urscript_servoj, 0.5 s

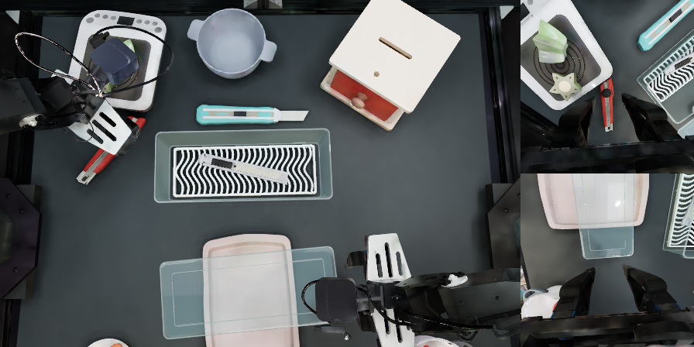R joints 15 -2 44 -8 33 16, -72 -140 60, -3 30 -95, 100 9 -1, 53. L joints 36 -8 49 10 34 -21, 188 239 49, 21 -18 -96, -63 -78 1, 50. Camera -1 -1 697, 16 1 -99, 0 -100 -1
servoj([0.2655, -0.0420, 0.7594, -0.1378, 0.5686, 0.2840]) # right
rq_move(3) # right
servoj([0.6281, -0.1319, 0.8540, 0.1761, 0.5996, -0.3624]) # left
rq_move(18) # left

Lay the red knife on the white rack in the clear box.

rq_move(0) # right
servoj([0.6373, -0.0230, 0.8923, 0.2018, 0.4683, -0.3781]) # left
rq_move(45) # left
